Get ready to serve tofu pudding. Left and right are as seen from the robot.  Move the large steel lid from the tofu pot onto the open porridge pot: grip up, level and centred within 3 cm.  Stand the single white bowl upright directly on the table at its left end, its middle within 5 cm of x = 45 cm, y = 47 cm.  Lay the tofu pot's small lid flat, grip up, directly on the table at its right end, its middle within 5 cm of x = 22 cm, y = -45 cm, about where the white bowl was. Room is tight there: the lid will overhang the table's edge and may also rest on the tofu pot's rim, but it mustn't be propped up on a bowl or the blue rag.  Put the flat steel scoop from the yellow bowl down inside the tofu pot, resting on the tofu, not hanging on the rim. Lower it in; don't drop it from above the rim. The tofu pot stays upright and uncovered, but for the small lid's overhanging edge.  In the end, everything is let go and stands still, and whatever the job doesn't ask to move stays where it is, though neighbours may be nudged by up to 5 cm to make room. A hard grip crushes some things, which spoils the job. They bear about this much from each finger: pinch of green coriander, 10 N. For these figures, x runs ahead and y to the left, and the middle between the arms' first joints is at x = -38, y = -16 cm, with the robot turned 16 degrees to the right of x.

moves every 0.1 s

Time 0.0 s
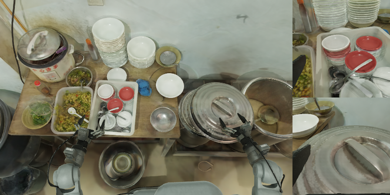C565 R605732334474528592596501527101e617736178 L436728331524526593597497476100e432738175

R501501502498498499500 L512501506500505506500
R501502504497496498500 L524503512501511512500
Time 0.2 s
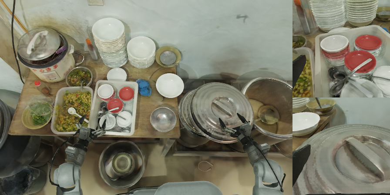C565 R605732334472530591596501529101e619735179 L439728332527527592596504471100e429737177

R503501506497495497493e533479508 L531503514501514513492e456478513
R503503506497495497493e537473508 L530505514500513513492e454474516
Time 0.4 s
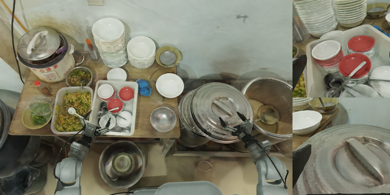C565 R605732335469531590595500532100e624732180 L443727335532528591593511464098e422734179

R505506505496495497492 L530507513499513514490
R505505505496495497495 L530506514500513514494
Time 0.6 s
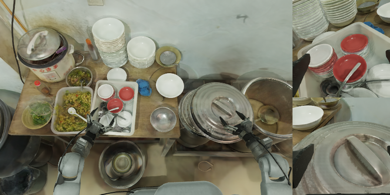C565 R606733336466536587593499537093e631727182 L451729338538532587586523454090e412728185

R505503506496495497494e529474512 L530504514501513514492
R504502506496495498500e531468512 L530504514500513513494
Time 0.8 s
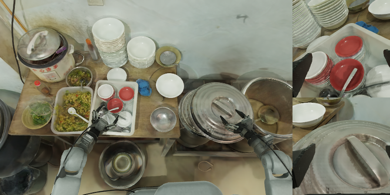C565 R606733338463538585591499541090e637722185 L457729341542536583579531447086e405724192

R505505505496495497494 L530504514500513513492e462468537
R504505505496495497500 L530504514501513514495e463463541
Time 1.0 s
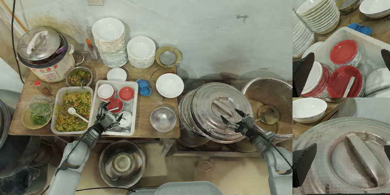C565 R607734338461542582590498544087e642717187 L463729344546539579570539440081e398718200

R504503506496495497494e522473514 L530505513500513514492
R504502506496495497500e523469514 L529505514500513514494
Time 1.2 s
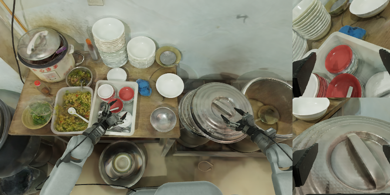C565 R607734340458544579588498548084e646712190 L470730347550544575559546434077e392711209

R505505505496495497494 L527504515501513514492
R504504505496495497500 L528504515501513514495
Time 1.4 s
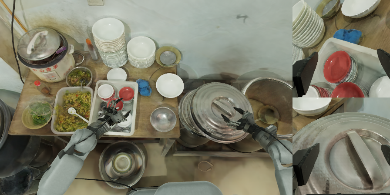C565 R608735340456548576586497551081e650708193 L475731349552549571548552429073e389707219

R504503506496496497494 L528503515501512514493
R504502506497495498500e515473516 L530501516501512514495
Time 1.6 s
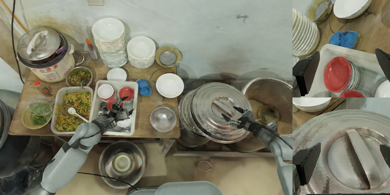C565 R608736342454550573584497554078e652704196 L481732352552554566535557426069e390709228

R504502506497495498495e515471516 L531499516501513513492
R506506505495495496500 L531499516501513513494
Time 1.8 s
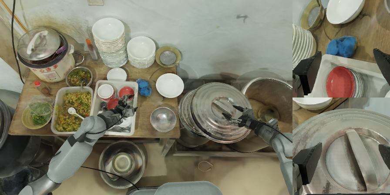C565 R608736343452553570581497558075e655699200 L487732355552559562522561424064e393712239

R504504505496495497494 L529500517501513513492
R504503506497495497495 L530501516501513513495
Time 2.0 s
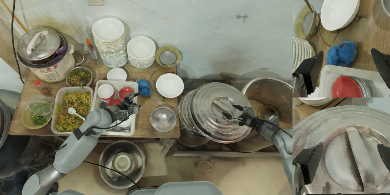C565 R609737343451555567580498560073e657696203 L492733357552562558512562423061e395713247

R504503506496495497494 L529502516501512513492
R504503506496495497500e508480519 L530503515501513513495
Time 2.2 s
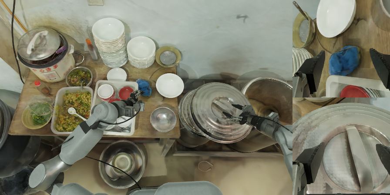C565 R609737345449559563576498564069e659692207 L499734361550568553495564423056e400713259

R505503507496496498494e507480519 L528505516501513513493
R505504506496496498500 L527508517501512513495
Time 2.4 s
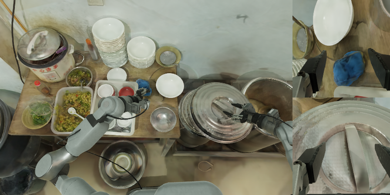C565 R610738346448561559574499567066e660689211 L505735364548572549482564425052e405712268

R505503506497495497494 L526512516500512514494
R504503506497495497500 L525515516500513514500
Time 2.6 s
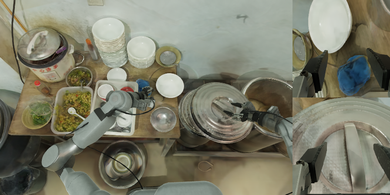C565 R610739346447563556572499569064e661687214 L510737366546576546472562427049e409711274

R504502506497496497494 L520517515500511512500
R504502505497496498500 L514518512499508509500
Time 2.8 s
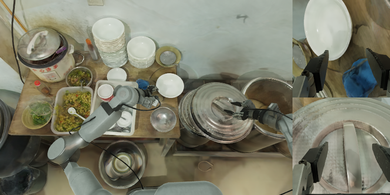C565 R611739347446565553570499572061e662684217 L514740369543579543460559430047e414709281

R503502504497497499500 L511517510499506507500
R503502503 L505510506500503504500e505490510
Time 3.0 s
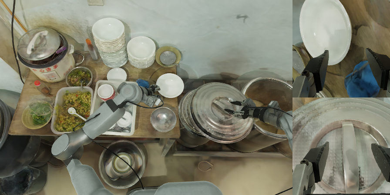C565 R611739348445567550568500573059e662682221 L517743371541582541453557432047e417708285

R502502501499499499500 L504509504500503503500e502489507
R501503501499498499500 L501510505500503504500
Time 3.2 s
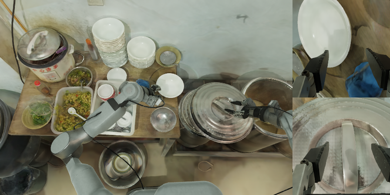C565 R611739349445567549567500574058e662682221 L518745372540583540450556434047e418706286

R501502502 L503511504499502503500
R501502501499499499500 L503508503499502503500
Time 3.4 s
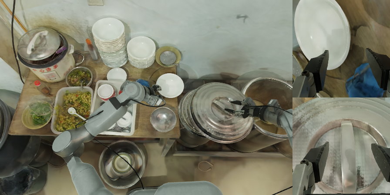C565 R612739349445568549566500575058e662681223 L519747373539584539448555434047e419706287

R501502500498498499500 L502507503500502503500
R501502501 L502507503500502502500
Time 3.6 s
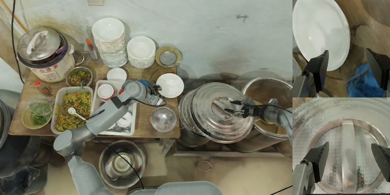C565 R611739349445569547565501576058e662680224 L519748373538584539447554435047e420706288

R502502502 L503508502500502502500e501492505
R501502501499499499500 L503507503500502502500e501491505
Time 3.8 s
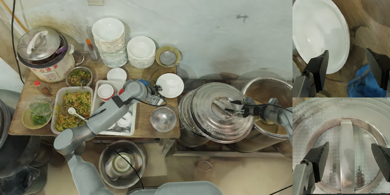C565 R612740349445569547565501576058e662680224 L520749374537585538445553436047e420704289

L500504502
L500502501
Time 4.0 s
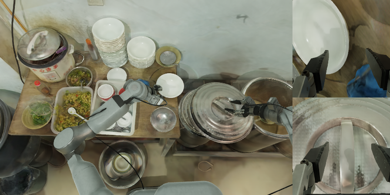C565 R612740350445570546565501576058e662679225 L520750374537585538444553436047e421703289

hold
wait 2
R497510501500500500490 L505510504500500500491
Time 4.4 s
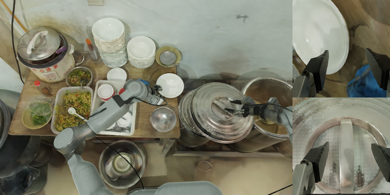C565 R612740350445570546565501576058e662679225 L520750374537585538444553436047e421703289

R493518503500500500490 L508520509500500500491
R491523503499500500486 L509527509499500500488
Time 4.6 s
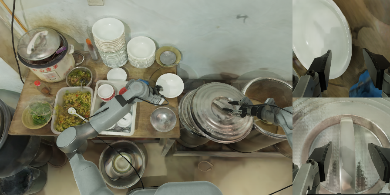C565 R610744351445569546565501576049e662678227 L522754377537585538444553437039e423705290

R491523504500500500491 L508528510499500500492
R494517503500500500495 L505520507499500501495
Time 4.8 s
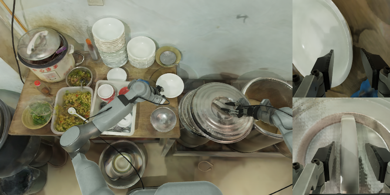C565 R609748351445569546565501576043e662677229 L524759378537585537444553436033e425707291

R496512500 L502514504
R498505501500500500460 L501506502500499500467
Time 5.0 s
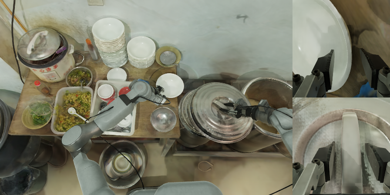C565 R608750352445570546565501576037e662677230 L525761379537585537444552436027e426707292

R499502500500500500460 L500503500500499500468
R500499501500500500469 L499501499500500500480
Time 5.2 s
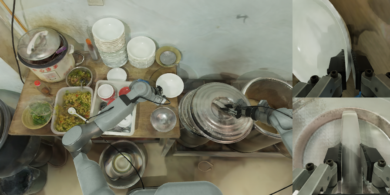C565 R608751352445570546565501576024e662677230 L525761379537585537444552436007e426708292

R500499501500500500477 L499500499500500500494
R499499501500500500477 L499501500500500500494
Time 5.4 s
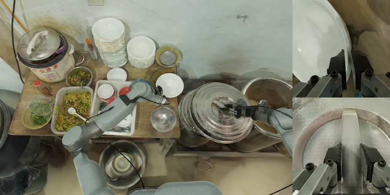C565 R608751352445570546565501576024e662676230 L525761379537585537444552436007e426707292

R499499501500500500477 L499501500500500500494
R500492501 L495487495
R501486501 L491475492
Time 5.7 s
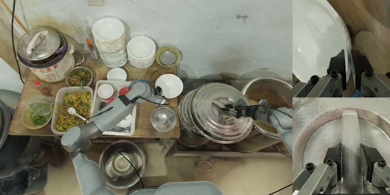C565 R608750351445571545565502576024e662676230 L523760377536586536444551435007e425707291

R500485502 L494474495
R499483504 L497475497
